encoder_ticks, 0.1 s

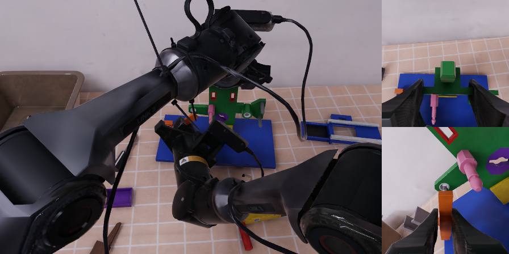R joints 52 137 -80 59 -53 14, 467 43 64, 96 14 -24, -8 -70 -71, 14. L joints -42 131 -126 27 57 -47, 490 -37 167, 65 -6 -76, -9 -100 0, 56. Camera 14 18 543, 68 2 -73, -1 -100 -3
2643,3605,1135,2716,1449,2202,14,1574,3544,615,2354,2693,1518,56

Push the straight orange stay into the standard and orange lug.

2642,3606,1133,2711,1449,2203,0,1574,3544,615,2354,2693,1518,45
